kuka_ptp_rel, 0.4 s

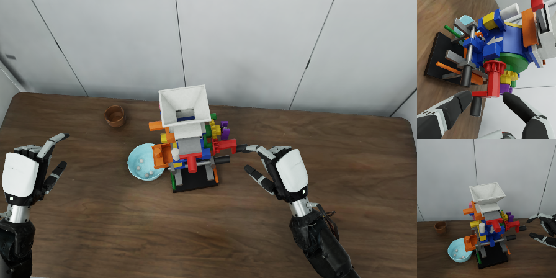R joints -18 -42 29 -19 -22 1 -19, 432 -123 223, 43 77 -48, 53 21 82, 37, tips -6 128 181, -7 183 178, -16 123 108, -30 128 112, -51 130 118. L joints 2 33 20 -27 37 -8 -6, 405 321 247, 67 -45 -59, 54 -24 80, 74, tips 53 114 170, 50 208 163, 39 129 100, 54 131 101, 76 130 103. Camera 102 -56 1005, 44 4 -90, 8 -100 0

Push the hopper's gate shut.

R: PTP_REL {A1 -1.52, A2 0.16, A3 2.16, A4 -5.88, A5 -14.51, A6 4.87, A7 -0.29}
R: GRIP(36.8)
L: GRIP(78.6)
